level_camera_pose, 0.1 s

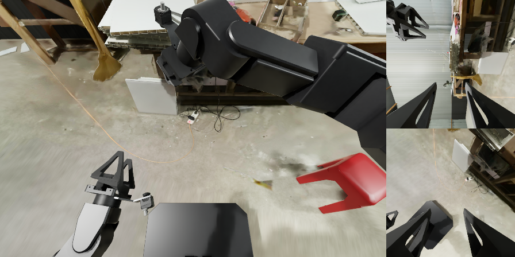R -37 278 323, -34 87 36, 73 0 68, 66. L -182 392 132, 15 0 99, 0 100 0, 56. Base. Camera 524, 0 87 50, 100 0 0
R491569331466587536573500568066 L455598283515500599500600500056 B500500500

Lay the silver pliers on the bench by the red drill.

B510501500
